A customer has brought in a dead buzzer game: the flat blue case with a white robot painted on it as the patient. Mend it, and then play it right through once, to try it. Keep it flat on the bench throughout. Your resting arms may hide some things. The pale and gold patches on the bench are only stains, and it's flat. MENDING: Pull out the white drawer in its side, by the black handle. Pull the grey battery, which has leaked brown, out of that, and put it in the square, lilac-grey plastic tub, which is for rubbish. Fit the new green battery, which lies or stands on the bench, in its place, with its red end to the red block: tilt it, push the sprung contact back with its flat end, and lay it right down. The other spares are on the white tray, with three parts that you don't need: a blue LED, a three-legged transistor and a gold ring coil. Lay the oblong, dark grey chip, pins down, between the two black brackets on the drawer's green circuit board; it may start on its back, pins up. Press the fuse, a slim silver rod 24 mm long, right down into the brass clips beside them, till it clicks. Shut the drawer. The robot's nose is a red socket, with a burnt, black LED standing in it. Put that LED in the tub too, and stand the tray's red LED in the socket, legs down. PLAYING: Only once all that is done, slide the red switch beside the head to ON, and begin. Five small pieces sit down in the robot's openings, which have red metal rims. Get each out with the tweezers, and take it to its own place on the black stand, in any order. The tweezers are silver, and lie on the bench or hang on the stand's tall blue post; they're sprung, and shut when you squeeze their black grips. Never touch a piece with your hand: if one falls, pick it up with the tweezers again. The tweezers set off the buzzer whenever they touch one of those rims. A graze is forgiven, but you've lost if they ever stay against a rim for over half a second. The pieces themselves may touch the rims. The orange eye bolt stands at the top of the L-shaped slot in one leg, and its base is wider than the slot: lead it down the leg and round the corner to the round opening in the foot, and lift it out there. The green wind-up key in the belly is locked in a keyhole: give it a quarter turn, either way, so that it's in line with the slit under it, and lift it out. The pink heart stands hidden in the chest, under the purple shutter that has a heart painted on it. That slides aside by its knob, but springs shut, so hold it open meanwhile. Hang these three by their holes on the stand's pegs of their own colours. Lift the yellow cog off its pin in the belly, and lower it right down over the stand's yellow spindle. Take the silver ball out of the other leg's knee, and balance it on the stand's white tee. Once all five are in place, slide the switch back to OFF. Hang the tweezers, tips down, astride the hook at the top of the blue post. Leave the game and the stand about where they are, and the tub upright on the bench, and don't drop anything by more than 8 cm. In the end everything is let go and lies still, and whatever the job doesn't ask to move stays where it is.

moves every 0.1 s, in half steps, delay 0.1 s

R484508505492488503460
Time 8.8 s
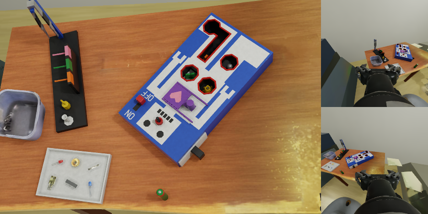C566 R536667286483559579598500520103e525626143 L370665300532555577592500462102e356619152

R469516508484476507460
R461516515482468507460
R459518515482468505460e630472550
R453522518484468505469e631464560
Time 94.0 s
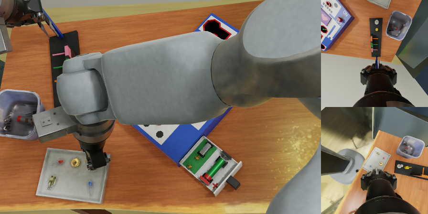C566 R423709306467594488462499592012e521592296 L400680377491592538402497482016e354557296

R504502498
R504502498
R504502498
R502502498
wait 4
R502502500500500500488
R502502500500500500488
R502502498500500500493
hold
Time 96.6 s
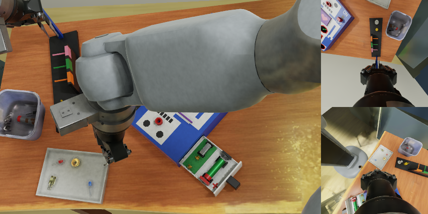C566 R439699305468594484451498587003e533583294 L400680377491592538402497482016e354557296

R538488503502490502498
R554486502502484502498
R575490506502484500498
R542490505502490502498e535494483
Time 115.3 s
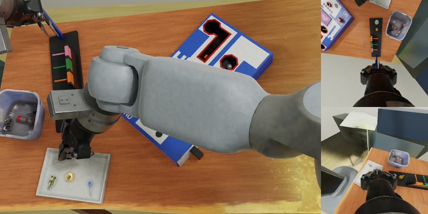C566 R410701311437577486471493595005e532619283 L400680377491592538402497482016e354557296

R557466518533498489500
R561478511535498487500e557476484
R559478510535498485500e553476482
R555476510533498486500
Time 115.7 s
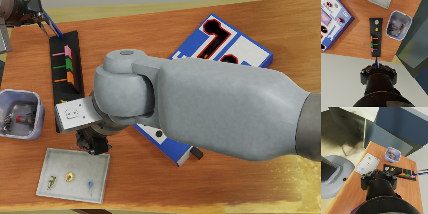C566 R422697315445583506468472591005e543612281 L400680377491592538402497482016e354557296

R555476512531498486500
R535486505541460485500
R510494497551420482500
R504498498555406478500
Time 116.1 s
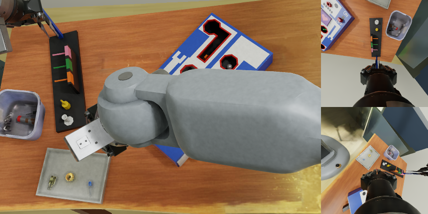C566 R429694316449584518442451565005e548603282 L400680377491592538402497482016e354557296

R504500500555404478500
R504500500555404478500e484450521
R504500500555406478500e485460517
R524492504543448479500
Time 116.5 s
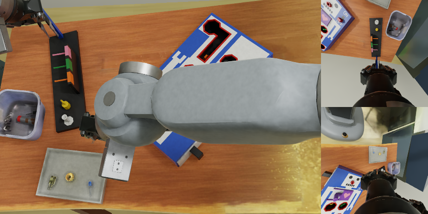C566 R430695316450585517413452490005e545591287 L400680377491592538402497482016e354557296

R547484513533488480500
R557482514531500480500
R559482514531500480500
R559482512529500480500e514484493
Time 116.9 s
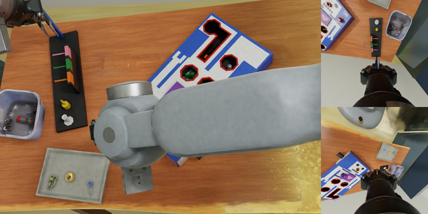C566 R441692320462586536408469476005e546585287 L400680377491592538402497482016e354557296

R559480512529498480500e512486493
R555482512525498480500
R551486508521500482500
R539486509517500485500
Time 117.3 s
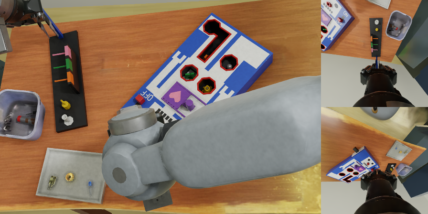C566 R453689323474582551405488471005e547582287 L400680377491592538402497482016e354557296

R520494502507500491500
R510502505506500496500
R515510507508500495500
R516516503508500493500
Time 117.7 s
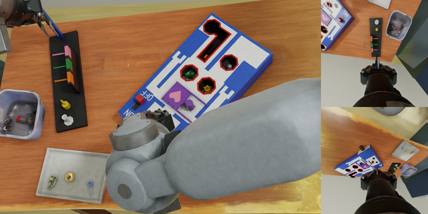C566 R456689324478580556405494470005e546581287 L400680377491592538402497482016e354557296

R514516501506500494500
R508512501
R508510503504500498500
R508508505504500498500
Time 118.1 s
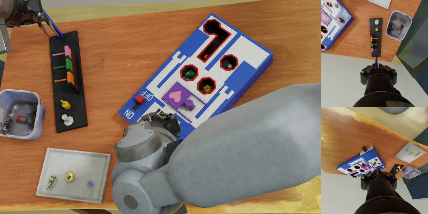C566 R458691325480579558405498470005e545582288 L400680377491592538402497482016e354557296

R510510501504500496500
R508508503
R504506500e502512498
hold
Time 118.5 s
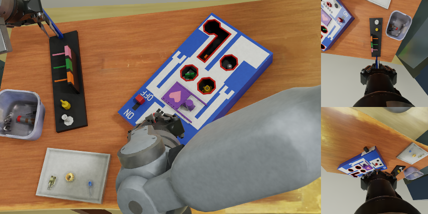C566 R460693325481578560405500469005e545583288 L400680377491592538402497482016e354557296

hold
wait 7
R500504500
R500508500
R500512498
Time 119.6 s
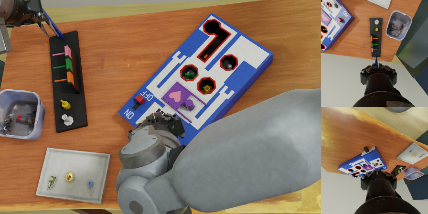C566 R460694325482578560405501470005e545585288 L400680377491592538402497482016e354557296

R498514498
R498510498
R498508498
R498510498
